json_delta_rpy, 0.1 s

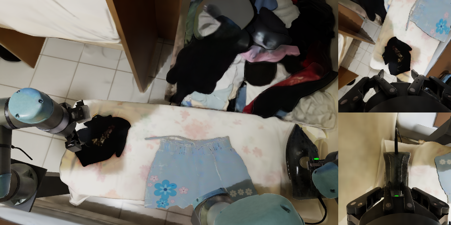R 350 -626 87, 0 0 -100, -29 96 0, 34. L 235 190 164, 0 1 -100, -83 -56 -1, 88. Camera 161 -147 984, 26 7 -96, 27 -96 0

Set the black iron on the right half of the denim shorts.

{"right": {"position": {"x": -0.3, "y": -0.2, "z": 5.3}, "grip": 0.00}}
